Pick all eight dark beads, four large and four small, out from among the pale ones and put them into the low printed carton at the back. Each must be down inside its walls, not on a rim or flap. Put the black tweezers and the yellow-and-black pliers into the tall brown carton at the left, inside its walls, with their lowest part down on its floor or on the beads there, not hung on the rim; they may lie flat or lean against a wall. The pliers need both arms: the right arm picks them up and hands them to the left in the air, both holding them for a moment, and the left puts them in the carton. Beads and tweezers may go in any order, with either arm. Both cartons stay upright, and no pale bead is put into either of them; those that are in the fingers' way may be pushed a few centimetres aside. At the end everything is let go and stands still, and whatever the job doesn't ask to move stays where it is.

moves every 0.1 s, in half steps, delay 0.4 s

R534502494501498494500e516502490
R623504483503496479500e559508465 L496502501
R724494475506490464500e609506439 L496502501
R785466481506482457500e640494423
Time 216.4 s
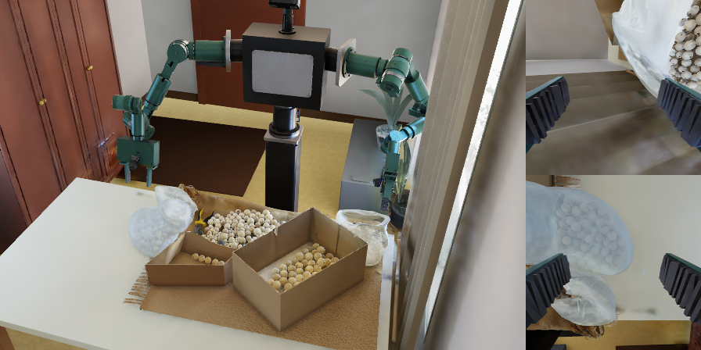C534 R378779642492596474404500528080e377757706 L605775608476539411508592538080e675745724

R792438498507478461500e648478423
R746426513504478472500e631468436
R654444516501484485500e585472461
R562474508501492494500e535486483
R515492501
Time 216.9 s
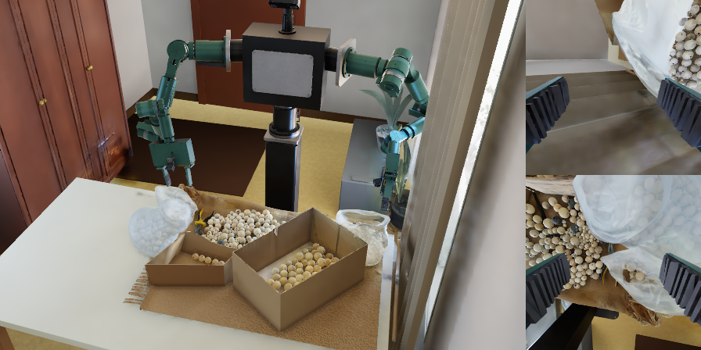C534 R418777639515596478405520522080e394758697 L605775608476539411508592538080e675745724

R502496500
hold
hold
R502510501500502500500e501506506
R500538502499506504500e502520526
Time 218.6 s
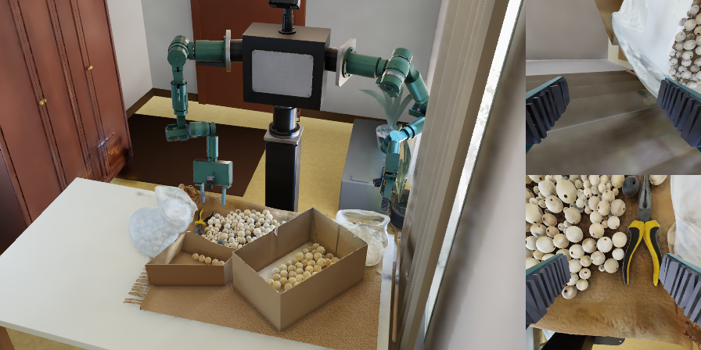C534 R446813657497594467404506526080e415772733 L605775608476539411508592538080e675745724

hold
hold
hold
hold
R498508500500502500460
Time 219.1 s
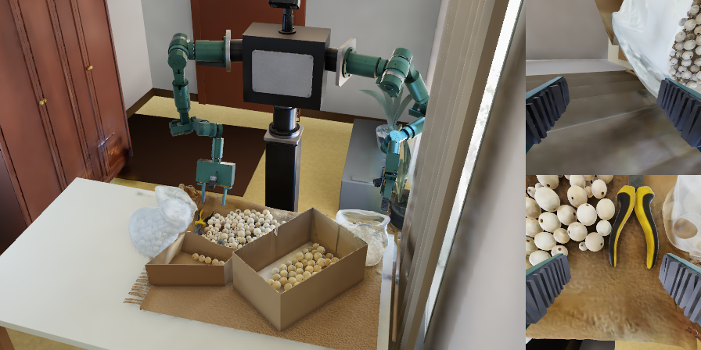C534 R445819665490592462403500523080e416772749 L605775608476539411508592538080e675745724

R499516502500502500460
R501520504502504500460
R500518502502504500466
R500516502502504500478e490500494
R500516502502504500489e490500492
R500520500500502500496
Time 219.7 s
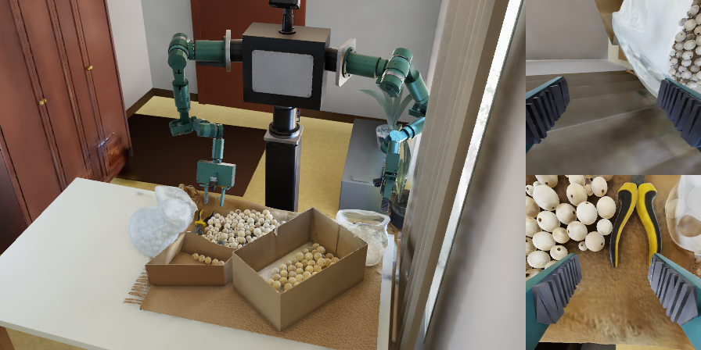C534 R446821665490592462403500524055e416772749 L605775608476539411508592538080e675745724

R500526500
R500526500
R500524500
R496514491
R494504483e486502477
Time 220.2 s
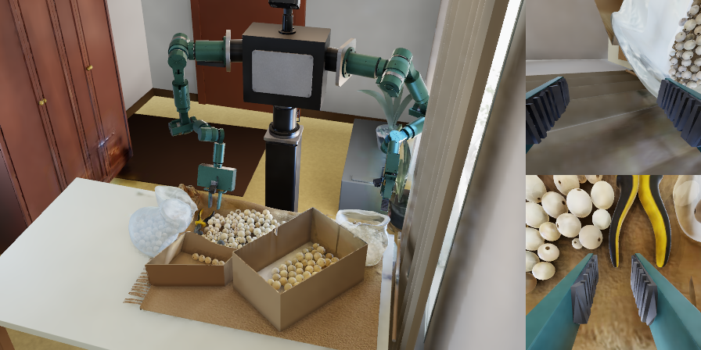C534 R446825666490592463404500528029e415772749 L605775608476539411508592538080e675745724

R497498486e487502479
R497498486
R496500484
R497500486
R497500495
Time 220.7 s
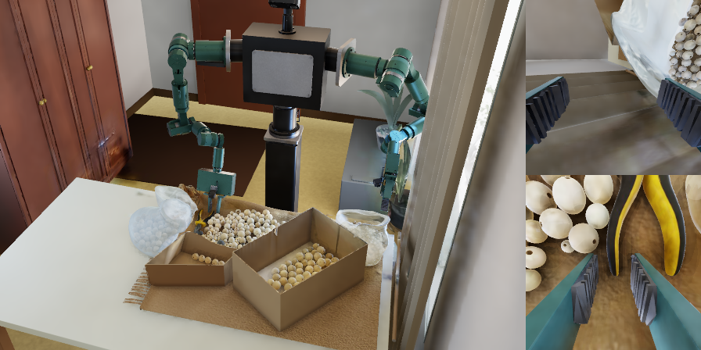C534 R445830664490592463404500528029e414772748 L605775608476539411508592538080e675745724

hold
R500500500500500500472
R500500500500500500472
R500500500500500500481
R500500500500500500490
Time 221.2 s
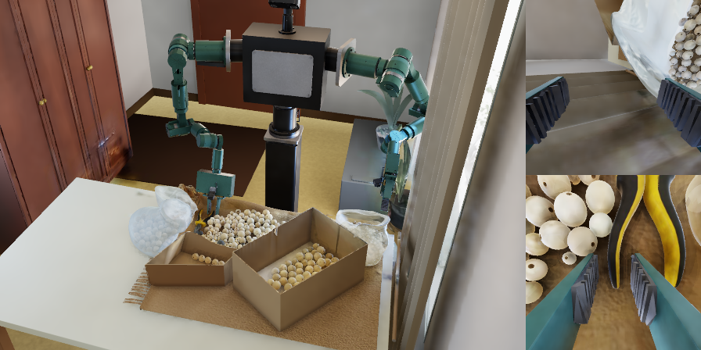C534 R445830662490592463404500528029e413773745 L605775608476539411508592538080e675745724

R500500500500500500490
R500500500500500500490
R504474516
R509446531
R507464521
R501492506
hold
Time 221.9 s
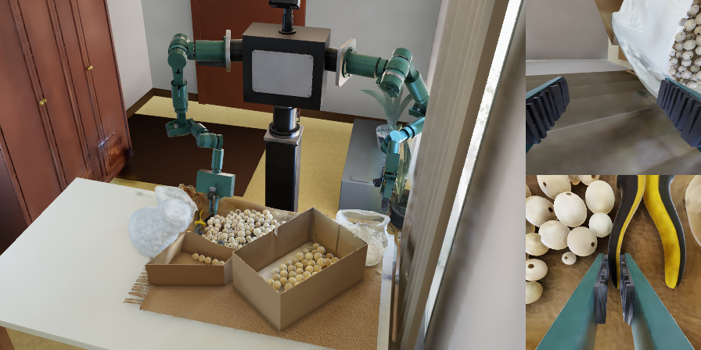C534 R445829662490592463404500528011e413773745 L605775608476539411508592538080e675745724

hold
R524470523
R549438548
R555436530498490507491
R546446501493484514491
R541452476488480519491e519498450
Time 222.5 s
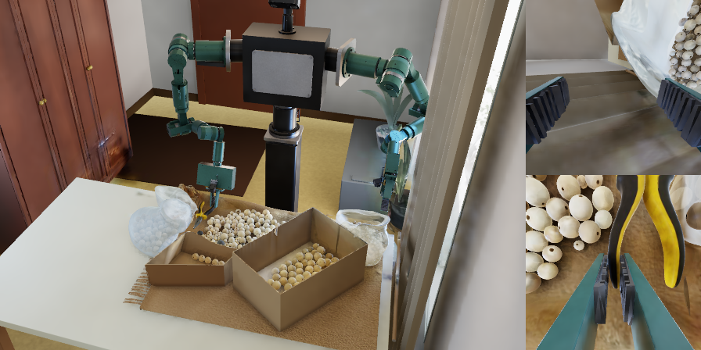C534 R446822666489592463404500528011e415772746 L605775608476539411508592538080e675745724

R538456462487476522491e511496436
R534458455485474524491
R536458454487474524491
R536458454487474524491
R536458454487476522491e513486435
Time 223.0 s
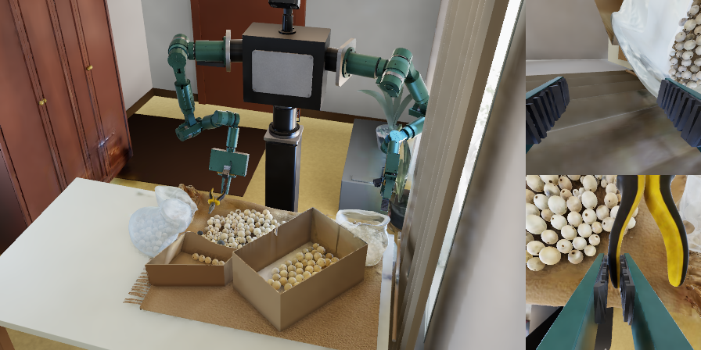C534 R458808669484589457402490516011e423771742 L605775608476539411508592538080e675745724

R537458458487476522491e511484434
R539456456485474524491
R540456460485474524491
R540456462487476522491
R539458464487476522491
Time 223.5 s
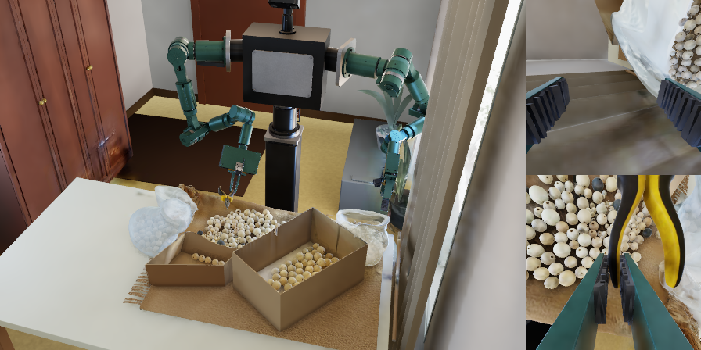C534 R467798657478579443405469495011e428769728 L605775608476539411508592538080e675745724

R539458466487474524491e513478450
R540460468487474524491e510478448
R538460468487476522491
R539460472487476522491
R539460474485476524491
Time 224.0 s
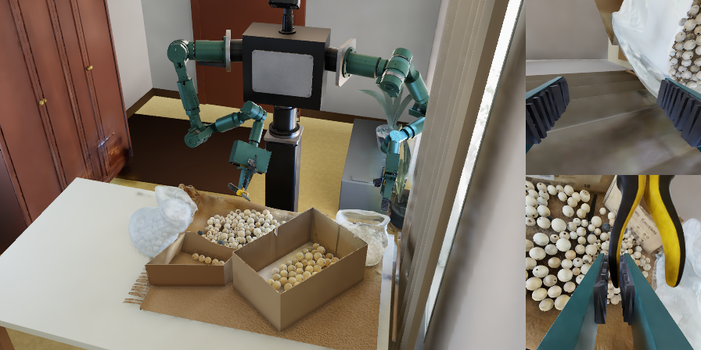C534 R478788648477566428417448478011e433764716 L605775608476539411508592538080e675745724

R541460476485474524491
R541460476487474522491
R541458476487476522491
R542460478487476524491
R542460478487474522491
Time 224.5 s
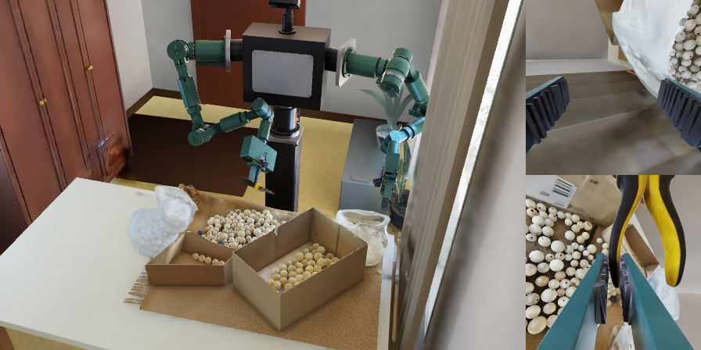C534 R488778640482552417438428468011e436759706 L605775608476539411508592538080e675745724

R542460478487474522491
R542460478487476524491
R542460478487476524491
R542458478487474522491
R542460478487474522491
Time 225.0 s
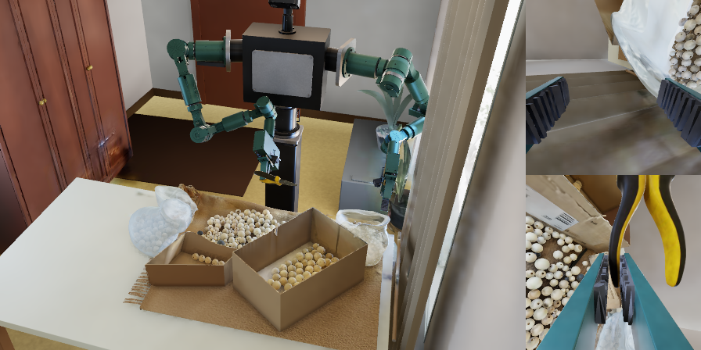C534 R499767634494539408463414465011e437754698 L605775608476539411508592538080e675745724

R523476486493486512491
R505492495
hold
hold
hold
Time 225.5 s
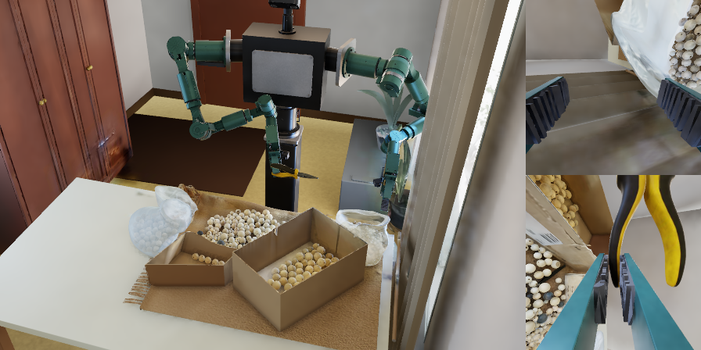C534 R510758629508529405489405470011e437748690 L605775608476539411508592538080e675745724

L487498499500500502500e497506495
L453490493500504508500e484526475
L409478489499508515500e467546450
L372464488498512519500e451562423
L344452492497518521500e435568402
L327442500496524517500e425564386
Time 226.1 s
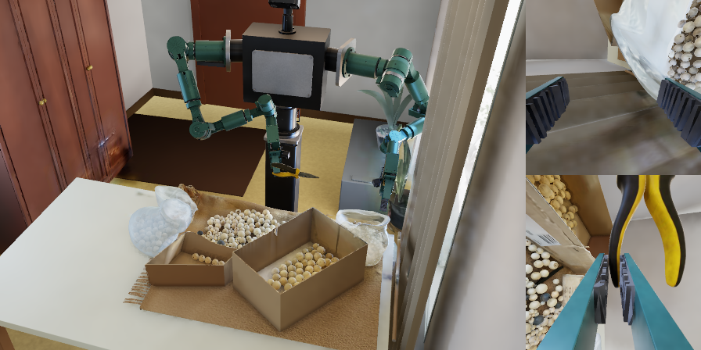C534 R510757629508529405490405470011e437748689 L603775608475539411507592539080e673747721

L326434513497528513500e417554376
L337432525496530507500e414540375
L356438533492530502500e420524383
L383448534491526498500e431510399
L417462530493520498500e446502422
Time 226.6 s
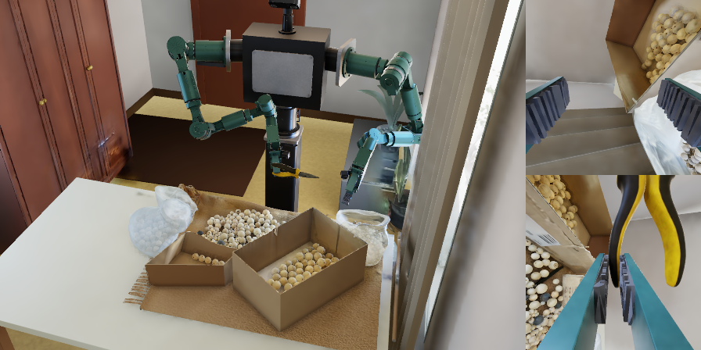C534 R510757629508529405490405470011e437748689 L565764608456533417499593537080e659761700

L453476518495512497500e468498452
L483490506e488498482
L496498501
hold
hold
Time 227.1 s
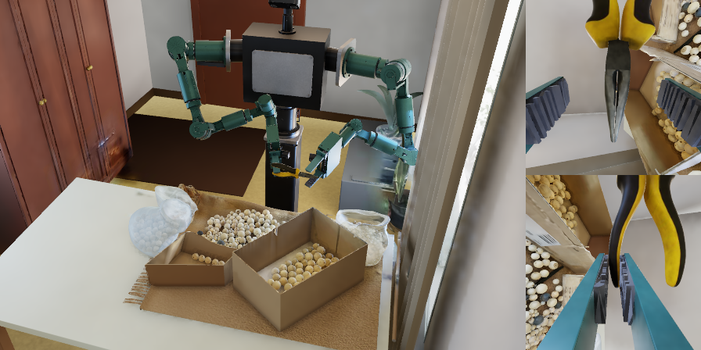C534 R510757629508529405490405470011e437748689 L535752615438529427506595532080e642767675

hold
L500500500500500500460
L500500500500500500460
L500500500500500500460
L500500500500500500460
L500500500500500500460
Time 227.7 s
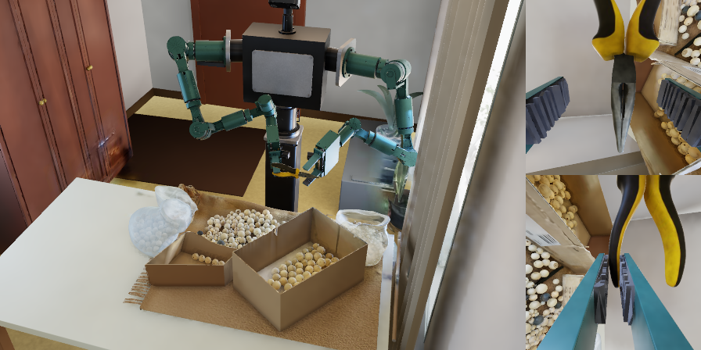C534 R510757629508529405490405470011e437748689 L534751616437528428507595531076e641767673

L500500500500500500462
L500498500500500500474
L500500500500500500482
L500500500500500502482
L500500500500500500482
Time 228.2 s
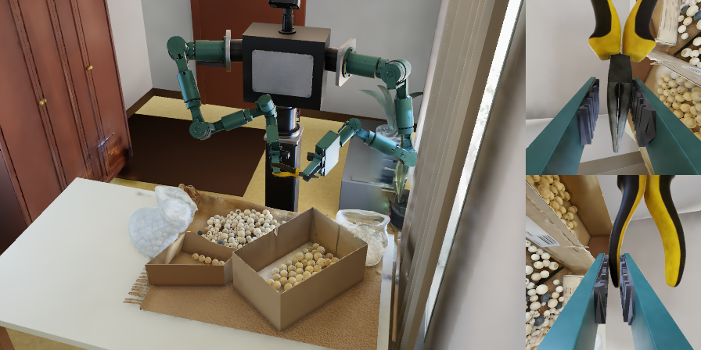C534 R510757629508529405489405471011e437748689 L534751616437529428508595531022e641767673

hold
hold
hold
hold
hold
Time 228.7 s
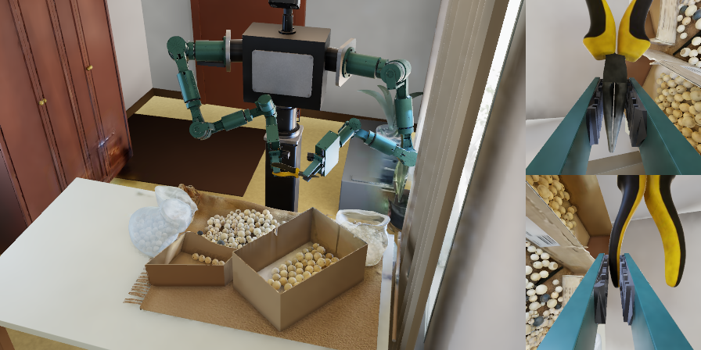C534 R510757629508528404489405471011e437748689 L534751616437529428508595531019e641767673

hold
R500500500500500500531
R500500500500500500531
R500500500500500498524
R500500500500500500513
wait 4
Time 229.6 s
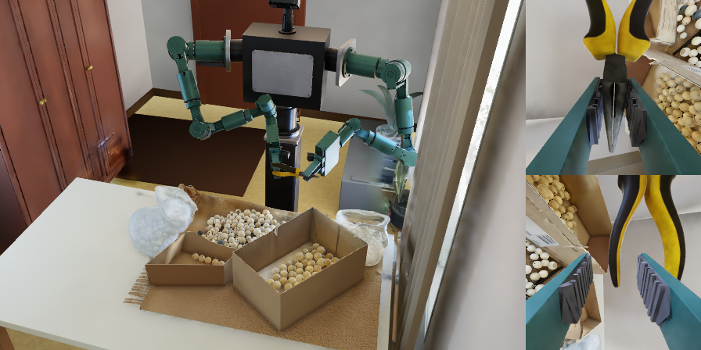C534 R510757629508528404490405471039e437748689 L534751616437529428508595531019e641767673

R489498505
R478496511
R474496512
R476496512
R474496510
R474496510
R474496512
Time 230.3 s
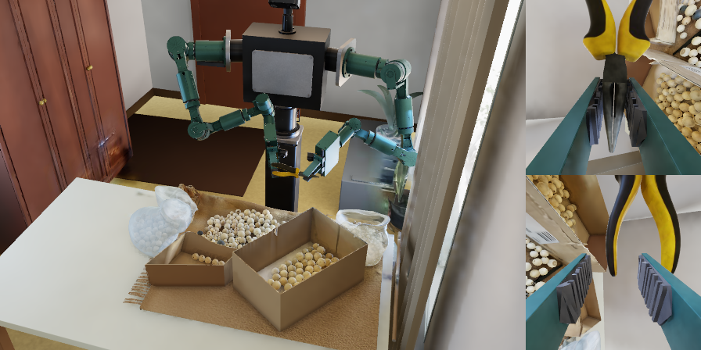C534 R507756630508528404489405471041e435748689 L534751616437529428508595531019e641767673

R452474499
R429454486
R420444476
R421444472
R455466482
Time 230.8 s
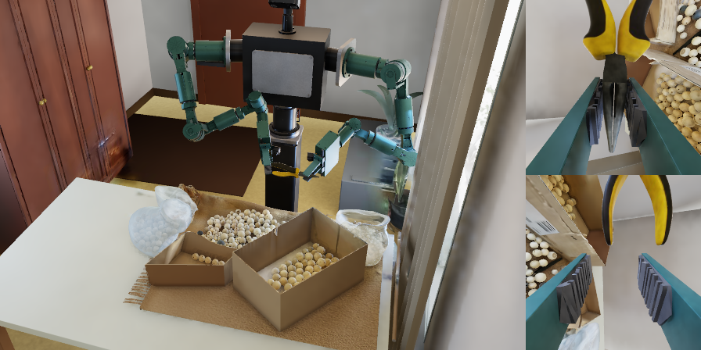C534 R500754633509529405490405470041e429749687 L534751616437529428508595531019e641767673

R486492495
hold
hold
hold
hold
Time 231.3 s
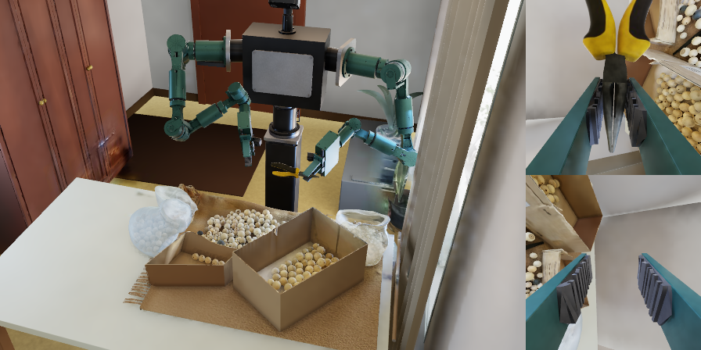C534 R484743628508528404489405471041e416744680 L534751616437529428508595531019e641767673

L499502496e500500500
L497510480502496500490e493500496
L496522460504490499490e483502490
L497532437506486499490e473502484
L499540420510482498490e466502479
L504546404514478497490e457502475
L507552391516476498490e452500470
L513558384521472501490e447496468
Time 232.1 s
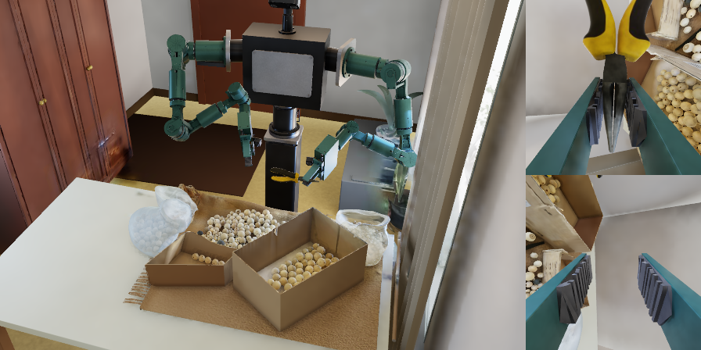C534 R484743628508528404490405471041e416744681 L533754612440530426507594533019e639767672

L517562383526468504490e442494465
L520566386529468508490e438490464
L522572394531468509490e436488466
L521576409536466512490e434484464
L517580424541466515490e431480463
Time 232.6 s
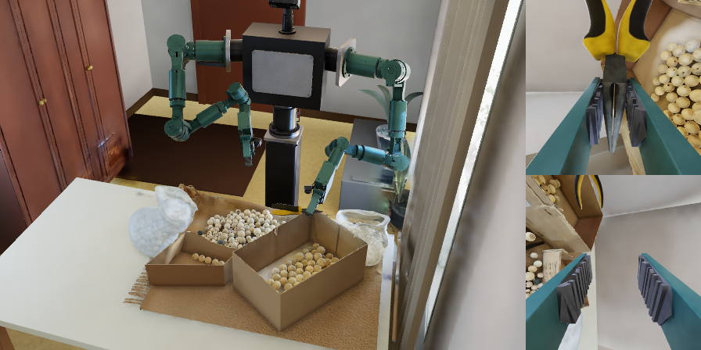C534 R484743628508528404490405471041e416744681 L536770582460544420499587549019e626767664

L509580442541468517490e432476467
L497580464542470519490e435474468
L486578485542474519490e438472472
L476574502542476519490e440470473
L467566516542478519490e445470476
